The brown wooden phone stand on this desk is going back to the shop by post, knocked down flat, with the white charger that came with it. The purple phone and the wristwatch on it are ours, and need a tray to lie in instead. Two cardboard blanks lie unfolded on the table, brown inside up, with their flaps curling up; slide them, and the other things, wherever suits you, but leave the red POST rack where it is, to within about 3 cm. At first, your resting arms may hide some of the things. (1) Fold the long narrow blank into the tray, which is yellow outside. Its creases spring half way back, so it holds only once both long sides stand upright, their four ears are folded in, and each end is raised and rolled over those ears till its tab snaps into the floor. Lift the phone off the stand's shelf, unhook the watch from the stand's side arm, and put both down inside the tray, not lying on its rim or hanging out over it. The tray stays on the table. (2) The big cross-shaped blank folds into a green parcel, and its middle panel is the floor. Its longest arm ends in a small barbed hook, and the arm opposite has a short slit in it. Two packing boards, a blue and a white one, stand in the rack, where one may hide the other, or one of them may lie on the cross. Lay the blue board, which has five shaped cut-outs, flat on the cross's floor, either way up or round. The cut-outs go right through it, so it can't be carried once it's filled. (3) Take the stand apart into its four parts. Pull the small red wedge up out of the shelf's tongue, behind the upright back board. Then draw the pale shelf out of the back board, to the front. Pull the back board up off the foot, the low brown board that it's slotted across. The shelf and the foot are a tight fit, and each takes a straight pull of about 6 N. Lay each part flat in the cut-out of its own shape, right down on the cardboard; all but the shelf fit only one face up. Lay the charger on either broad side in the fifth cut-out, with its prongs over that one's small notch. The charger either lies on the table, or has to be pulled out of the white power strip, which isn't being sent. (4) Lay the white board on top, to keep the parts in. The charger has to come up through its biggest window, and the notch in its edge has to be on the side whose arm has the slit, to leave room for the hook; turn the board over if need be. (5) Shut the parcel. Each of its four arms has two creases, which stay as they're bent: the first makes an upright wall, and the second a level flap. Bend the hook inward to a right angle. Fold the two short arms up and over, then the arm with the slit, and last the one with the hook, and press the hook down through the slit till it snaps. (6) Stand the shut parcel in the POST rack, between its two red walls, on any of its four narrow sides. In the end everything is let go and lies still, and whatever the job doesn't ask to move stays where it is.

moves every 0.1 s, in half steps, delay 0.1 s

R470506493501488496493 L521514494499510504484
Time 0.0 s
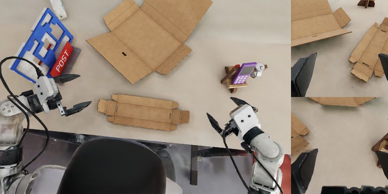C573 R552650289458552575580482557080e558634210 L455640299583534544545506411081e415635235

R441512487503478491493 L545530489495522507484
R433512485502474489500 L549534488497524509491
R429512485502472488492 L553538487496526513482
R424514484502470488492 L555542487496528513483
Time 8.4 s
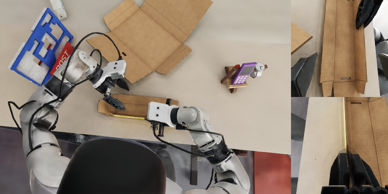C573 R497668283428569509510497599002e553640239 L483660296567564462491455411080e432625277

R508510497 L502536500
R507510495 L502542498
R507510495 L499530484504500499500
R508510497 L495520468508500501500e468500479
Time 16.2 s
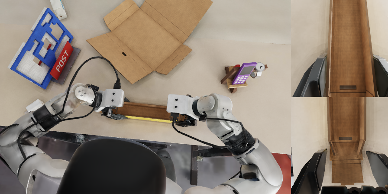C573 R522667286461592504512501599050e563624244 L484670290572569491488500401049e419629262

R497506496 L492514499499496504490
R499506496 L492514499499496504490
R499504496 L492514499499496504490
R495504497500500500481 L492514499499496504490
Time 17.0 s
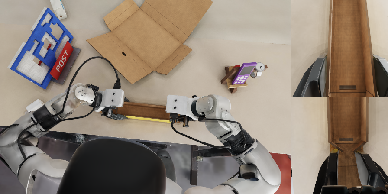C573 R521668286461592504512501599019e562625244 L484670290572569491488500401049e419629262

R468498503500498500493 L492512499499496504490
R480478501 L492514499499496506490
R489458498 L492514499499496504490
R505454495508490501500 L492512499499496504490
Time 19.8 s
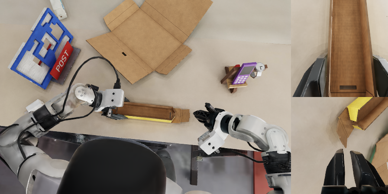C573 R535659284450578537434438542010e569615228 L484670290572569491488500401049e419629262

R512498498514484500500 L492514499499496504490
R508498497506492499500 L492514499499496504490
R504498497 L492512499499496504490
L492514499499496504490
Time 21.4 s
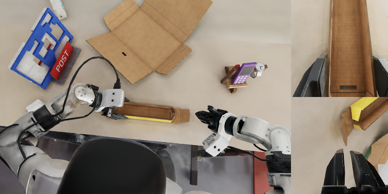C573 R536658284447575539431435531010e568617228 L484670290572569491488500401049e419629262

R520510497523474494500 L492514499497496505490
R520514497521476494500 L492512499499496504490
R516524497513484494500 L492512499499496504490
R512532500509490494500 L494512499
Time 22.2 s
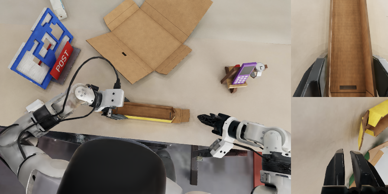C573 R540666283441570541426433510012e566624228 L484670290572569492489500401050e419629262

R456504503500498498511 L495510497
R450494504500498500506 L499504496498502500492
R450490504 L500502498498502500490
R450488504 L499502496498500500493
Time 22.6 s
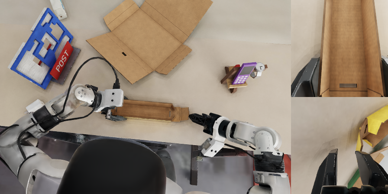C573 R534667284443571541425434510024e565626228 L483672290571570493490500400057e419629262

R448490503
R446490505
R448490504
R452490506
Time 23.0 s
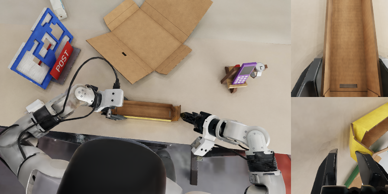C573 R526666285443571541425434510025e565628228 L483672291571570493491500400054e419629262

R454488504
R454490504
R468494501
R478498500500496486500
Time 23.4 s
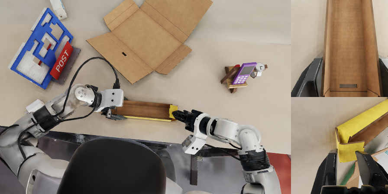C573 R520664286443571541425434510025e564629230 L483672290571570493491500400054e419629262

R484500499497496472500
R484502499496496462500
R486504498495498460500
R487508496495498460500
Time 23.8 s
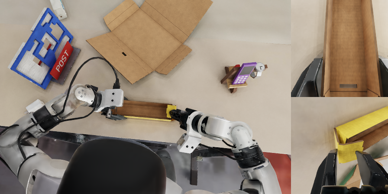C573 R519664287456580540415448510025e563628234 L483672290571570493491500400054e419629262

R489510494493498459500
R489512494493498459500
R491514493493498459500
R493516493493498459500
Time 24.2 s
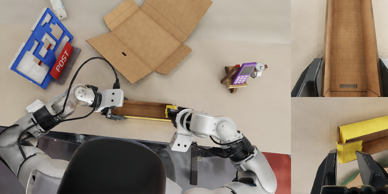C573 R518665287477590538405471511025e561628241 L483672290571570493491500400054e419629262

R495516493493498457500
R501516494496498462483e484488541
R509514494497498470483e495478529
R511512494499498480490
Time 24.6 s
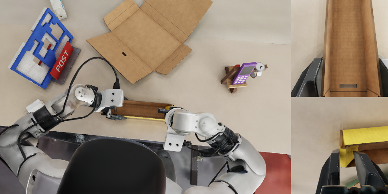C573 R518667287498594535401493511015e558629248 L483672290571570493491500400054e419629262

R505510493498500490489 L500502498498500500460
R505508493499498492489 L500502498498500500460
R503504495499500494492 L500502500500500500460
R503506495499500494492 L500502500500500500460
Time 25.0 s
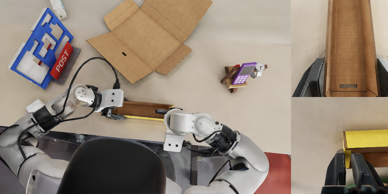C573 R518668286501594534401497511008e558627250 L483672290571570493491500400050e419629262

R504504497499500494492 L500502500500500500460
R504504497
R502504498
R502504498
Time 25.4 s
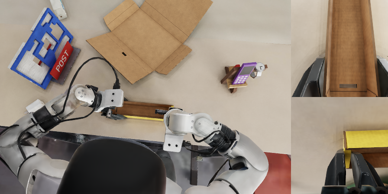C573 R518668286503594534401499511008e558627250 L483672290571570493490500400050e419629262

R502504498
R502504498
R502504498
R502504498
R502504498
R502504498
R502504498
R502504498
R502504498
R502504498
R502504498
R502504498
R502504498 L500502500500500502515
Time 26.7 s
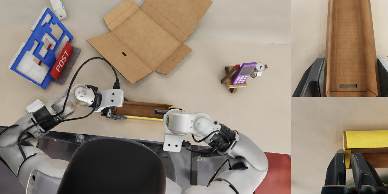C573 R518668286503594534401499511008e558627250 L483672290571570493490500400050e419629262

R502504498 L500502500500500502515
R502504498 L500502500500500500513
R502504498
R502504498
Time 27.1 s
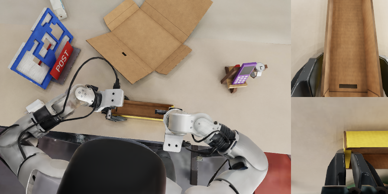C573 R519668286503594534401499511008e558627250 L483672291571570494491500400063e419629262

R502504498
R502504498
R502504498 L486468498
R502504498 L472434501
R502504498 L468424505501502504500
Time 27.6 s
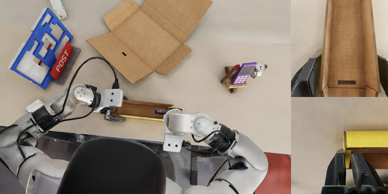C573 R519668286503594534401499511008e558627250 L480671290569572493491498400063e419628262

R502504498 L486428510507504503500
R502504498 L486448510508504513500
R502504498 L482462511509502521500
R502504498 L486472510507502517500
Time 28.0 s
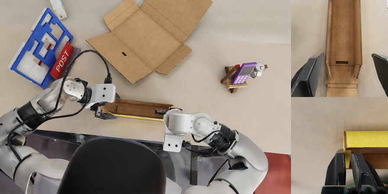C573 R519668286503594534401499511008e558627250 L475662291563577492491497400063e416621262

R502504498 L485484507505502519500
R502504498 L485488507508502521500
R502504498 L483488509510502523500
R502504498 L487490510509502515500
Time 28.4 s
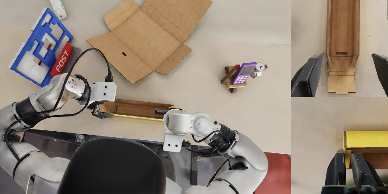C573 R519668286503594534401500511008e558627250 L472660290553584492491496401063e416617265

R502504498 L488490512509502515500
R502504498 L488490512509502519500
R502504498 L486488514510502523500
R502504498 L491492510509502515500
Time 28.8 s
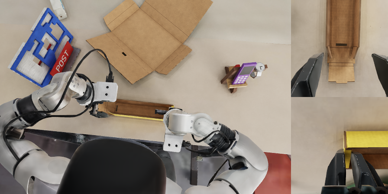C573 R519668286503594534401500511008e558627250 L470660291543590493491497401063e418615267

R502504498 L497492509507502505500
R502504498 L504492510506502499500
R502504498 L504490512508502499500
R502504498 L504490512508502499500
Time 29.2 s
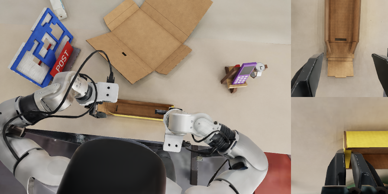C573 R519668286503594534401500511008e558627250 L468660290538592493491496401063e418614269

R502504498 L504488512508502497500
R502504498 L504490512506502497500
R502504498 L504490510506502497500
R502504498 L501496508
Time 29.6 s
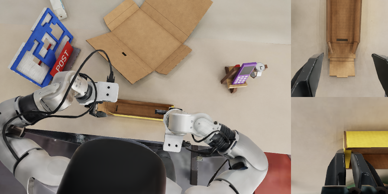C573 R519668286503594534401500511008e558627250 L469659291539592494490498401063e418614269

R502504498 L500498502
R502504498
R502504498
R502504498
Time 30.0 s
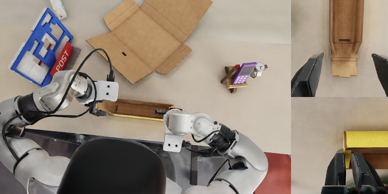C573 R519668286503594534401500511008e558627250 L469659292539592495490499401063e418614268

R502504498
R502504498 L500520500
R502504498 L500540502
R502504498 L499556504
R502504498 L499560504
R502504498 L500540502500500500481
